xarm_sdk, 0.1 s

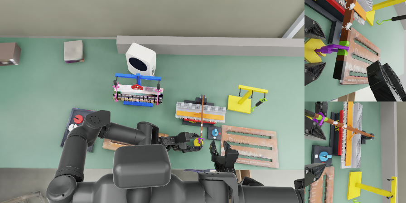R 254 -369 146, 82 -5 -57, -5 -100 1, 47. L 280 -288 48, 13 -87 -48, -99 -15 -1, 48. Camera 0 -30 1278, 38 -1 -92, 1 -100 1
right.set_servo_cartesian([253.5, -369.1, 146.4, 179.3, -55.5, -2.3])
right.set_gripper_position(372)
left.set_servo_cartesian([279.7, -287.9, 47.6, -178.6, -61.2, -82.8])
left.set_gripper_position(377)

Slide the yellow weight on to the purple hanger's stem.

right.set_servo_cartesian([253.4, -368.8, 146.2, 179.3, -55.5, -2.4])
right.set_gripper_position(374)
left.set_servo_cartesian([280.1, -287.4, 42.7, -179.7, -61.4, -81.3])
left.set_gripper_position(481)
